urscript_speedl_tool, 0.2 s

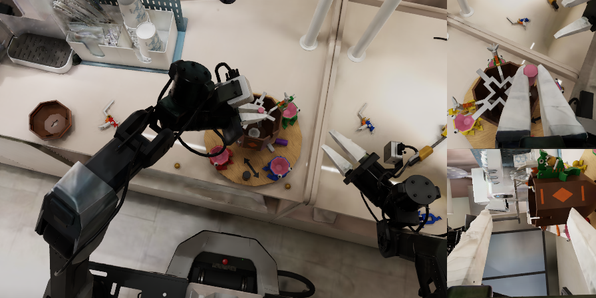R 235 726 227, -64 9 76, 5 100 -7, 70. L 70 643 262, 86 47 21, 25 -2 -97, 12. Camera 935, 0 96 28, 100 0 0

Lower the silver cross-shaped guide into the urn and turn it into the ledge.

speedl(in_tool([0.000, 0.000, 0.000, 0.00, 0.00, 0.00]), a=5) # right
rq_move(73) # right
speedl(in_tool([-0.050, 0.003, 0.040, -0.04, -0.02, 0.01]), a=5) # left
rq_move(255) # left
